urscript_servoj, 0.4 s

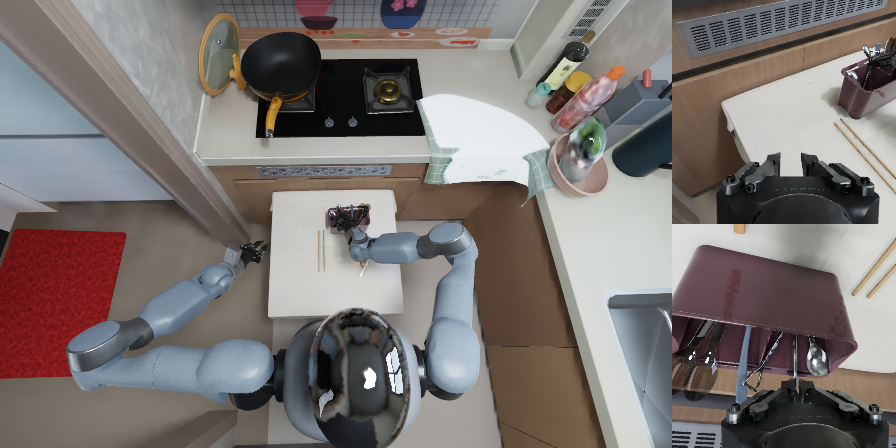R joints 8 70 -95 79 -76 -17 -38, 593 -12 132, 74 24 -62, -31 95 0, 5. L joints 8 -7 67 -108 -71 3 -4, 437 300 215, 62 -35 -71, -49 -87 0, 23. Camera 64 31 1416, 35 -2 -94, -3 -100 1
servoj([0.1467, 1.2289, -1.6568, 1.3749, -1.3282, -0.2883, -0.6548]) # right
rq_move(243) # right
servoj([0.1477, -0.1250, 1.1738, -1.8791, -1.2322, 0.0500, -0.0670]) # left
rq_move(198) # left

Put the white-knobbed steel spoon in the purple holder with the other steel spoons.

servoj([0.0973, 1.2413, -1.6375, 1.3204, -1.3588, -0.2908, -0.6360]) # right
rq_move(255) # right
rq_move(197) # left
